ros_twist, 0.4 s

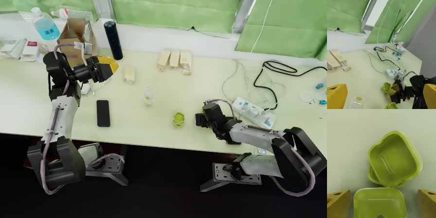R 261 -179 28, 65 8 -75, 13 -99 1, 70. L 297 233 334, 49 -87 0, -74 -42 52, 79. Camera -161 25 852, 48 1 -88, 7 -100 2

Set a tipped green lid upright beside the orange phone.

right_twist: {linear: {x: -0.001, y: 0.000, z: 0.000}, angular: {x: 0.00, y: 0.00, z: 0.01}}
right_gripper: {position: 0.069}
left_twist: {linear: {x: 0.000, y: 0.000, z: 0.000}, angular: {x: 0.00, y: 0.00, z: 0.00}}
left_gripper: {position: 0.078}
